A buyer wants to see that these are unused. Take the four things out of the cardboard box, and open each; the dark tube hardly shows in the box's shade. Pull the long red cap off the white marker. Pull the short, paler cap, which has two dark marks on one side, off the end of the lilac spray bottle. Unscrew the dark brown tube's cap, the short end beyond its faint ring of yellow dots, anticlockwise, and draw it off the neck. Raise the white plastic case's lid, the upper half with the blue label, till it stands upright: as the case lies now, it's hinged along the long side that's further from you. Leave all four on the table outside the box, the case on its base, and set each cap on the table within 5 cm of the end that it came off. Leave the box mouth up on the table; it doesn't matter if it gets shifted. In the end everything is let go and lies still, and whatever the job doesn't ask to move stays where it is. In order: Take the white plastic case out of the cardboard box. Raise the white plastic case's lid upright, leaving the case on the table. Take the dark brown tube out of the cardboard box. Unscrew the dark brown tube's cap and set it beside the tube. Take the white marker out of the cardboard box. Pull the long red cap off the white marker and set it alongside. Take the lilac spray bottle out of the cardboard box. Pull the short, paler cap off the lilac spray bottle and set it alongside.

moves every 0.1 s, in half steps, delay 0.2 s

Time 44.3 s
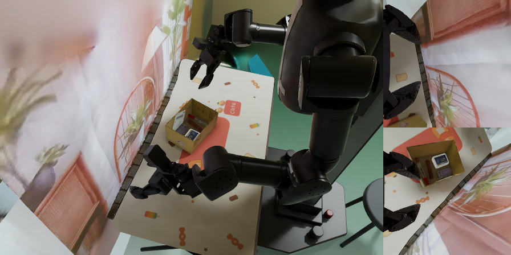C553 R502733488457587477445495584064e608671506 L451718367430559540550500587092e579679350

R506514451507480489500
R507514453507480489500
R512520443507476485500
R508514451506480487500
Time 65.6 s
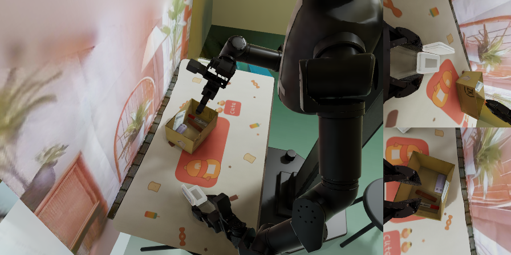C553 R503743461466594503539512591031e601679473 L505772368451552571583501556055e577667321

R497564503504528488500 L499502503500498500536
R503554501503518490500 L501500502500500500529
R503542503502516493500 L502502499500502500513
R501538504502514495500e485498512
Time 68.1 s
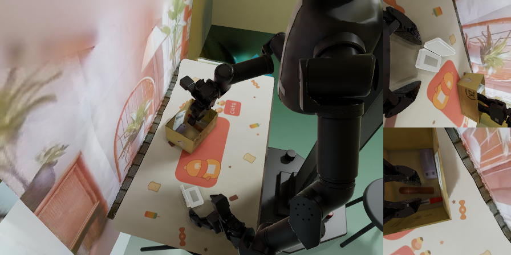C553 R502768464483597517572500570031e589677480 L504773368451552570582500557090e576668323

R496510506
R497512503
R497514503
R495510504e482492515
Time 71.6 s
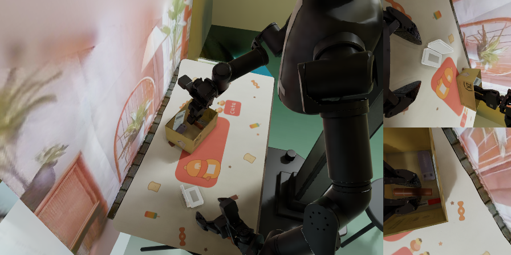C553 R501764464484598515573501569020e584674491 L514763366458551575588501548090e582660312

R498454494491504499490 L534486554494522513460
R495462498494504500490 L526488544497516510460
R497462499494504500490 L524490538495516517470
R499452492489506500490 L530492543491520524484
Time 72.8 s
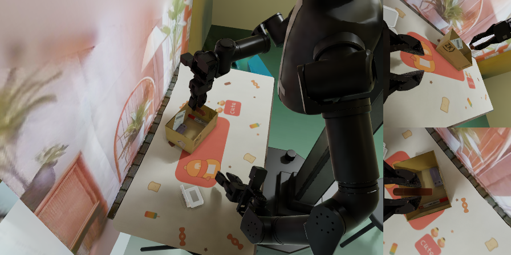C553 R505740462489599497581511558020e590671503 L530757394469547583587550504038e584659311

R560500509485510495490e546484547 L532488555491522529500
R561500510488506496490 L532486556493522530500
R563500505486508496490 L532486555493522530500
R561498510486510496490 L534488554493522528500
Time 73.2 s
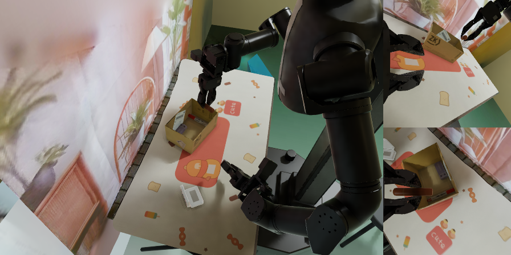C553 R516739463491599487585514551020e600669510 L535756404473547584573567486038e586659311

R562498508487510494490e552474539 L532486555493522528500
R561498510487510494490e549468542 L532486556493524528500
R562500508488508496490 L532486556493524528500
R562502508486510496490 L531486557493522530500
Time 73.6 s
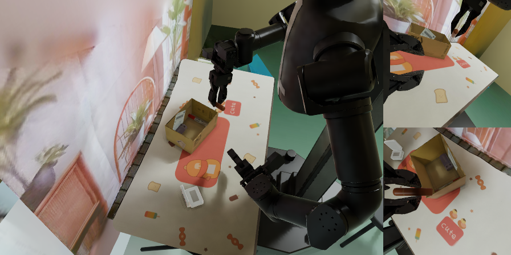C553 R528738465493597478589516544020e611665516 L542754415478547585553579470038e588660313

R560506509487510494490 L531484557493522530500
R557512512491512493490 L533484558495522527500
R554518509493512492490e534474520 L531486557493522528500
R554524509495512491490e531476517 L530486555493522530500
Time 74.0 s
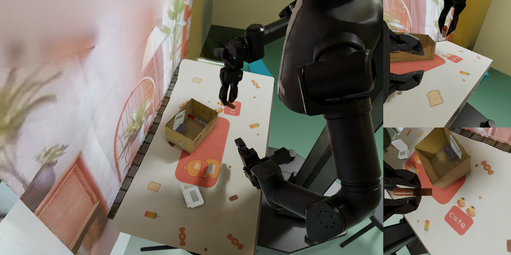C553 R540739466495595470592516536020e620660521 L548752425481548586529586458038e589662315

R552532509499512490490 L532484556493524530500
R551536506498514488490 L532486556493524528500
R547540507498516488490 L531484557493522528500
R548542509500516487490 L531486557493522530500
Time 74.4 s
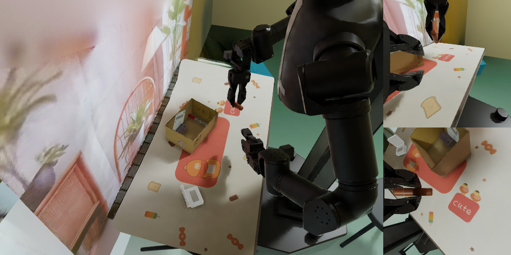C553 R551746468499595468596510525020e627657522 L554750437486551585498586448038e589664319

R542538506500514489490 L532486555495522527500
R533530503499510492490 L527486548495518523500
R522522503500508494490 L520488538496514518500
R516516503501506496490 L517490530496512514500
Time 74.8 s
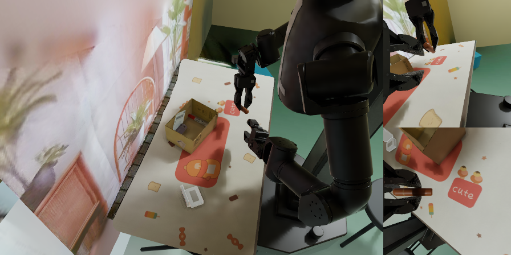C553 R558752469502595468598504518020e630656521 L559749445488553584477581446038e588667322

R511512500499506498490 L516492526498510511500
R510512503 L514492523500508511500
R509510501499504498490 L513494519499508509500
R507508502 L510494516498506507500
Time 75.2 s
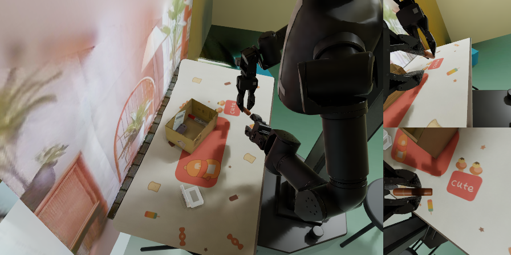C553 R561754469503595468599502515020e631656520 L562748450489554584465577446038e588668324

R504506501 L507494513499504504500
R504506501499502498490 L508496512499504504500
R504506501 L509496514498506507500
R504506501501504497490 L509496514498506507500
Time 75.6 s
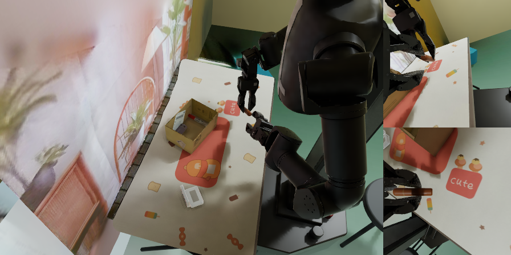C553 R562755469504595468599501514020e632657520 L563747453489554583460574446038e587669325

R504504501 L505496509
R504502499 L504496505
L503498501
hold
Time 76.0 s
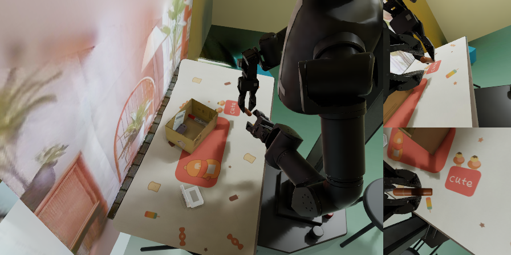C553 R562756470504595468599499512020e632657520 L564747454489555583456572447038e587670326

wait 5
L499502509
L499504515
L499506522502500499500
L498508520
L498506518
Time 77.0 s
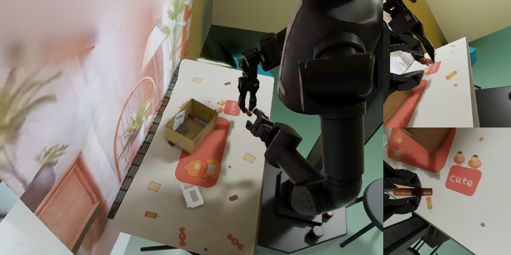C553 R563756469504595468599499512020e632657520 L564747457490554583456573447038e587671328

L498504518
L498506513
L500506513
L500506513502500499500
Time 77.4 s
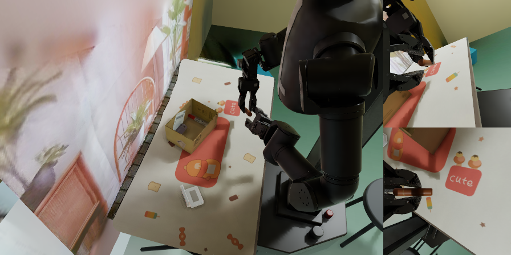C553 R563756469504595468599499512020e632657520 L563748460490554584456573448038e587672331

L500504513
L498504505500500500471
L499502503500500500471
L500502500500500500479
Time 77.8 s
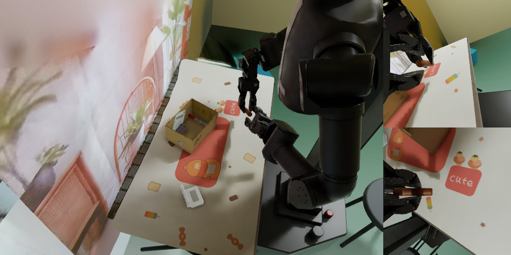C553 R563756469504595468599499512020e632657520 L563749462490553584457574448031e587673333

L503500501500500500490
L503500501499500498490
L503500501499500498490
hold
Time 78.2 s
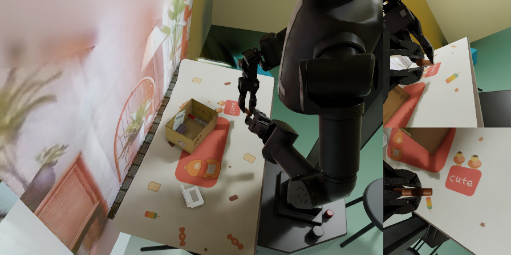C553 R563756470504595468599499512020e632657520 L563749462490553584457574448020e587673333

hold
L501500502503490484490
L501500502505480466490
L502500499506464445490
L502500499508454427490
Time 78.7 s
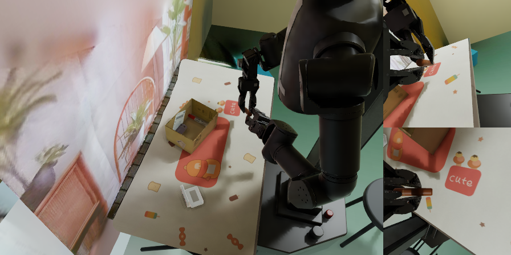C553 R562756470504595468599499512020e632657520 L563749462490553584469579447020e589673334

L502500499511450422490
L500500500509450423490
R500502500 L501500502508450421490
L501500502511450422490
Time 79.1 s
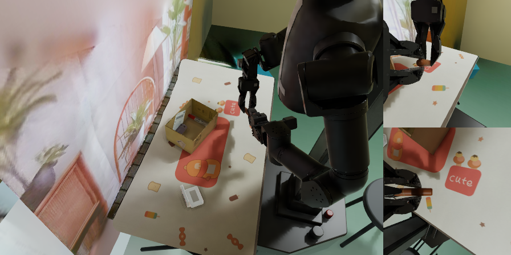C553 R562756470504595468599499512020e632657520 L563749462490553584541579455020e599672339

R498502501 L502498499511450422490
R499502503 L502498499509450423490e537490521
L501498502509450423490e532490519
R501502502 L505498502509452423490
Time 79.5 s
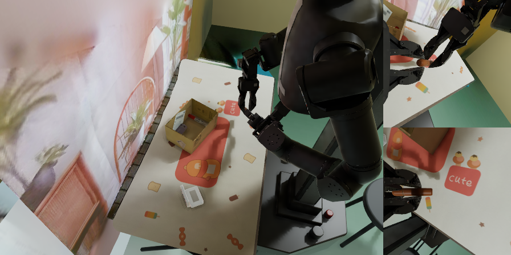C553 R562756470504595468599500512020e632657520 L563749462489553584586548481020e608670344

R501502502 L503498503509458435490
L501498502507466449490e517494513
R499502503 L502496499503482471490e491502486
L503494497500498494490
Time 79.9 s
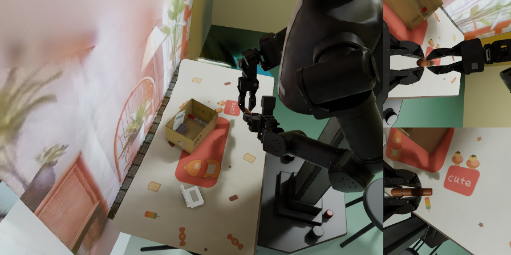C553 R562757471504595468599499512020e632657520 L563750462489553584599502512020e613668348

R499504509 L504490492
R499508515 L503488490e480502467
R501508515 L504490492e475504464
R501506515 L504490494
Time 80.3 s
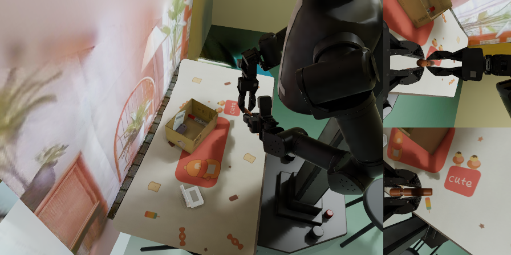C553 R562757471504594467599500512020e632657520 L563748460489554584599499514020e612668345

R499506515 L504490492
R499508515 L502490493
R500506513 L502494493e481500477
R500504511 L502498489e478502474
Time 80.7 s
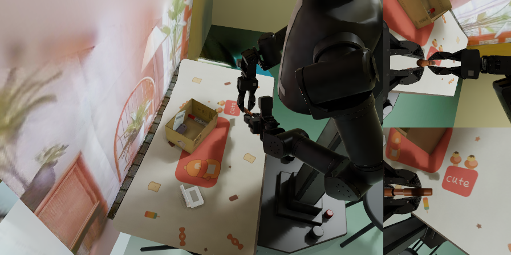C553 R562758472504594467599500512020e631656520 L564746459489553584599499513020e609668340

R500504511 L501500491
R499502509
R501502508
R501502508 L499504498
